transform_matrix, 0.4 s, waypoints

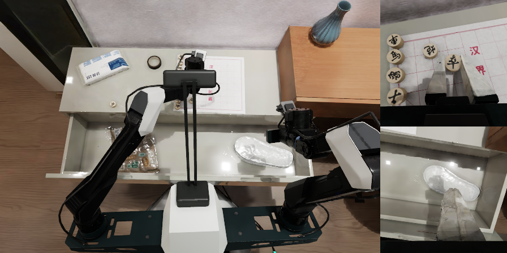R 236 -318 371, 48 4 -88, 9 -100 0, 0. L 552 -56 312, 79 -21 -58, -25 -97 0, 24. Camera -27 -2 1230, 32 0 -95, -4 -100 -1
right matrix: 0.875 0.088 0.476 0.236 0.078 -0.996 0.041 -0.318 0.478 0.001 -0.879 0.371; gripper: 0.000
left matrix: 0.565 -0.254 0.785 0.552 -0.147 -0.967 -0.207 -0.056 0.812 0.002 -0.584 0.312; gripper: 0.024

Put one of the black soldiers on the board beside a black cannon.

right matrix: 0.875 0.088 0.477 0.236 0.078 -0.996 0.041 -0.318 0.478 0.002 -0.878 0.371
left matrix: 0.566 -0.251 0.785 0.553 -0.146 -0.968 -0.204 -0.054 0.811 0.001 -0.584 0.308; gripper: 0.016
